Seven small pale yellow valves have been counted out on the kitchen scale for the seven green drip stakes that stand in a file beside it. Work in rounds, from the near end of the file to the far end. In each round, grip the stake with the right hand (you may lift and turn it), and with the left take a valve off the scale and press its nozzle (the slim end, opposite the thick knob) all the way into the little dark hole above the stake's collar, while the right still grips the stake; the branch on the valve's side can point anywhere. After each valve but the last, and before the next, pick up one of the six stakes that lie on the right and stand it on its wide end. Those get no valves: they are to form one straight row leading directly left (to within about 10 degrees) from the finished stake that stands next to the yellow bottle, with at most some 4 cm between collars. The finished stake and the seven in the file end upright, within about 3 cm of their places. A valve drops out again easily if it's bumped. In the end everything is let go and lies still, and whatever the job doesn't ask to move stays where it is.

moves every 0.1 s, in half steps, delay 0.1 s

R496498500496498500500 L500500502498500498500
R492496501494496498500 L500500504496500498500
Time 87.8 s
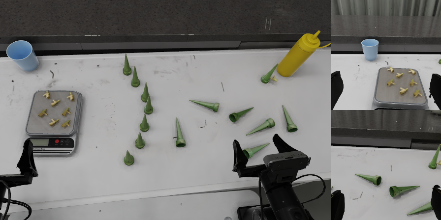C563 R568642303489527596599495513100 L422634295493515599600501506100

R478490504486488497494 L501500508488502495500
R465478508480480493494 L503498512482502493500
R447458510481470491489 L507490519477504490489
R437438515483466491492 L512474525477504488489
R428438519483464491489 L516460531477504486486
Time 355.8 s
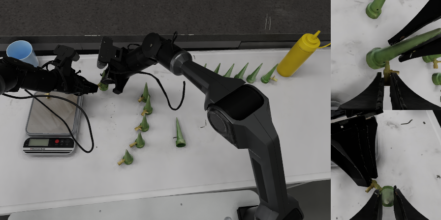C563 R466659354431573506506498600013 L461661348566570527571455446007

L498512498
L498512498
L498512498
L498510500
L498506500
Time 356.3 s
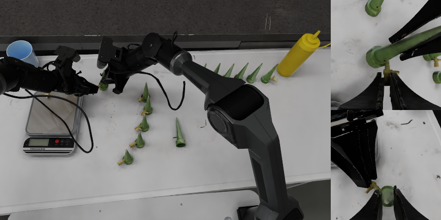C563 R466659354431573506506498600013 L461662348566571525570455445007

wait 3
L502500500
hold
L504500502
L504500504
L504504506
L504506506
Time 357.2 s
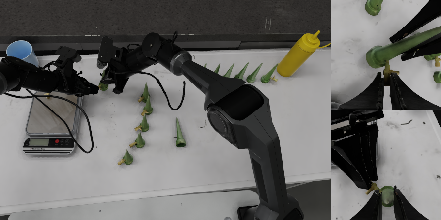C563 R466659354431573506506498600013 L461663348566571525570455445007

L500504506
L497502510
L497498508
L498498506
R500500496 L498500506
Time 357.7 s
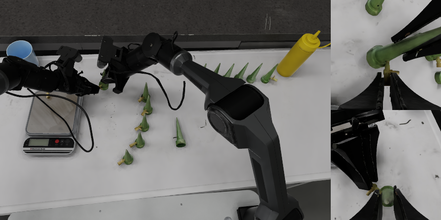C563 R466659355431572506506497600013 L461664349566571524570454445007

R500500496 L498498506
R500500496 L498498506
R498500496 L498498504
R498500496 L498500504
L498500504
L498500504
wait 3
L496498504
L496498506
L496498506
hold
hold
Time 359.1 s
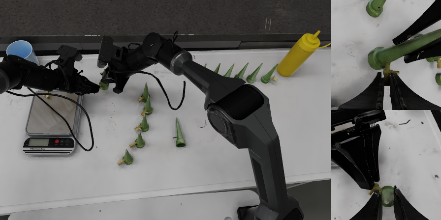C563 R466659355431572506507497600013 L461664350566571524570455445007

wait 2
L502500502
L506500506
L507500509
L509500509
L504500504
L500500502
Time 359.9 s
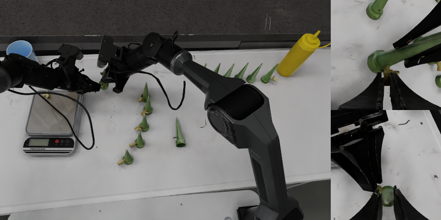C563 R466659355431572507507497600013 L462664351566571524570454445007

hold
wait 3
L500500500500500502514
hold
L498500500500500502519
L502500494500502500510
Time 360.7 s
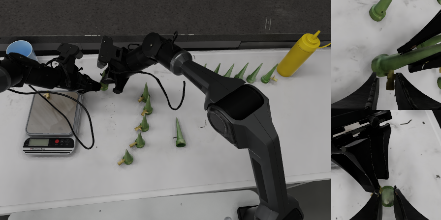C563 R466659354431573505506498600013 L461664352565572526571455446021

R502500504 L502500494500502500505
R504500506 L504500494
R502500506 L502500494
R502500506 L502500494
R502498504 L502500494
R502500504 L501498492
R502500504 L495494490
L489488487
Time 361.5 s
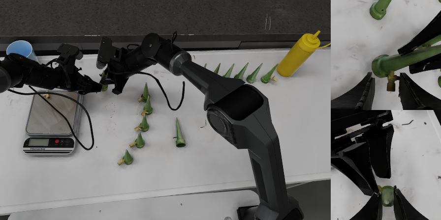C563 R465659354431573505506498600013 L461664351565572525571455446028

R510498505 L481478485
R518494507 L475470480502498498500
R543494517500496494490 L471460480504494498500
R564492527499492490490 L471454480508492499500
R580502530497490486490 L475454484510492501500
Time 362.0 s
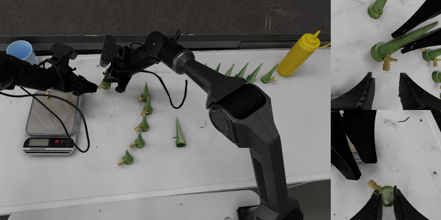C563 R469659356432573506507498600013 L458659348565571528572456445028

R582510532497488484490 L479458486508492501500
R572520525495488484490 L481466491506492500500
R557528518495490486490 L482476495504492498500
R545534511493492487490 L484484497502492498500
R536534507495492490490 L486490497502492498500
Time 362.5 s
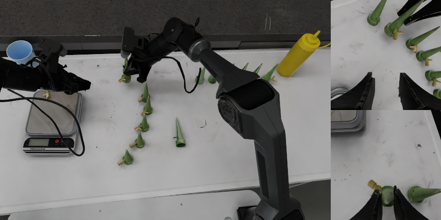C563 R483660363438579502502499600013 L456650345563570534573460445028

R530530504495492492490 L488492499502492498500
R522528502496492494490 L490496503500494500500
R514526499496494494490 L491498507500494500500
R510528499496496496490 L491500509500494498500
R508526497496496496490 L491500509500494498500
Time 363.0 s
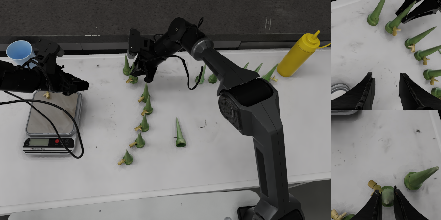C563 R487664365441581500501500600013 L455649344563569535574461445028

R508526497496496498490 L491500509500494500500
R508528497 L491502509500494500500
R506524496 L491502507
R505520492 L494500506
R505518492 L498500504
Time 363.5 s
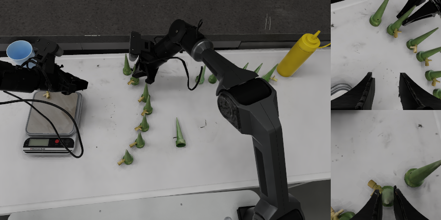C563 R488666365442581499499500600013 L454649345562569536575461446028

R503514492
R503514492
R503514492
R502514494
R502510494
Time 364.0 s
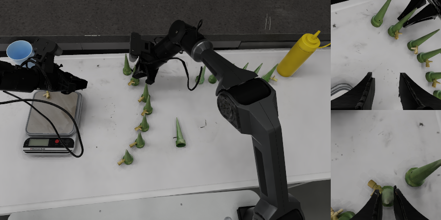C563 R489667365442581499499501600013 L454649345562569537575461447028

R502504496
hold
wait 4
R500502498500500498514
R500502498500500498514
R500502498500500500511
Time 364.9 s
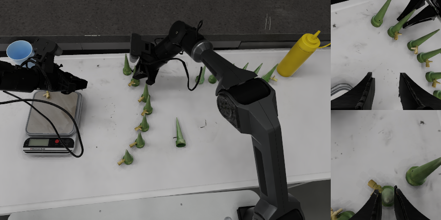C563 R489668365442581498499501600020 L454649345562569537575461447028

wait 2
R498496502
R498496502
R500490502 L498502500
R504486502 L496502500498498502500
R514466503 L492504499493494508500
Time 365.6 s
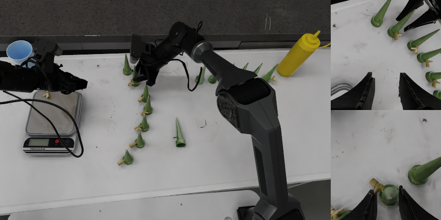C563 R489669364442581498499502600026 L454649345562569537575461447028

R526446502504502500500 L488506497489490511500
R542426501504510500500 L480508497487486519500
R554418498504516500500 L478508494486486523500
R540442499502514500500 L484502497493490520500
R535462489494520498500 L482502499493488520500
